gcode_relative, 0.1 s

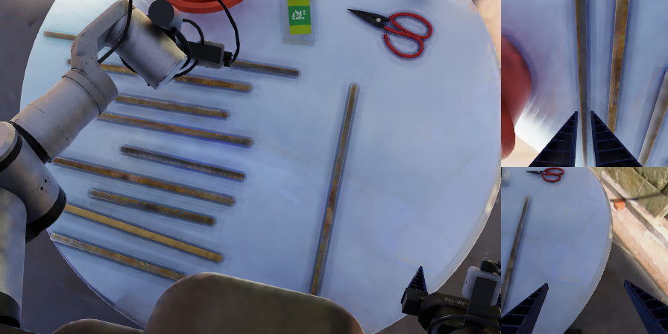R 244 -314 131, 71 0 -71, 1 -100 0, 103. L 543 230 41, 33 1 -95, -94 -6 -33, 19. Camera 136 -15 1143, 21 5 -98, 21 -98 0

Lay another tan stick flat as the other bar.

T1 G91 G1 X0.0 Y0.0 Z0.0 A0.0 B0.0 C0.0 S103.2
T2 G91 G1 X1.0 Y0.6 Z-1.5 A0.0 B0.0 C0.0 S18.7
